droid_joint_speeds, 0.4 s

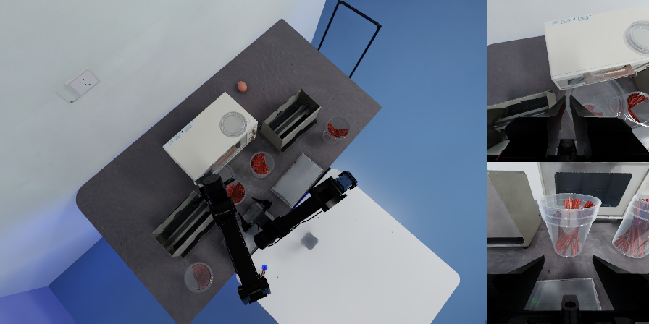R joints 78 126 74 -10 66 59, 243 90 45, 92 -1 -40, 0 -100 2, 87. L joints -25 91 89 -50 -6 -8, 393 146 238, 59 -13 -80, -24 -97 -1, 10. Camera 154 203 1314, 18 -19 -96, -72 -69 0

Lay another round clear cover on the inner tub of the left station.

[0.00, 0.00, 0.00, 0.00, 0.00, 0.00, 0.00, -0.11, -0.31, -0.51, 0.19, -0.06, -0.07, 1.00]
